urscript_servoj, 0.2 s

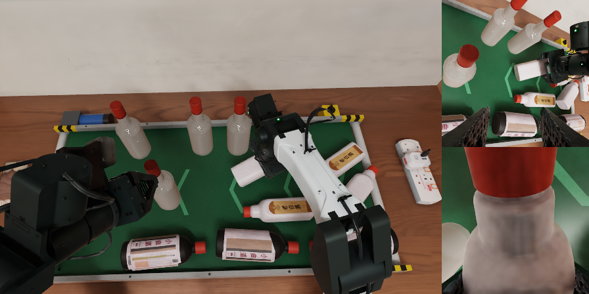R joints 16 115 98 -61 5 81, 421 -151 125, 21 -4 -98, -89 -42 -18, 58. L joints -29 68 92 -67 2 -43, 261 104 378, 65 -37 -67, 5 -86 51, 43. Camera 78 -37 843, 48 1 -88, -1 -100 -2
servoj([0.2799, 2.0085, 1.7063, -1.0706, 0.0937, 1.4055]) # right
rq_move(100) # right
servoj([-0.5113, 1.1791, 1.6134, -1.1651, 0.0267, -0.7575]) # left
rq_move(139) # left

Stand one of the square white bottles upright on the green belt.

servoj([0.3021, 1.8863, 1.6297, -0.9398, 0.2728, 1.2369]) # right
rq_move(209) # right
rq_move(137) # left
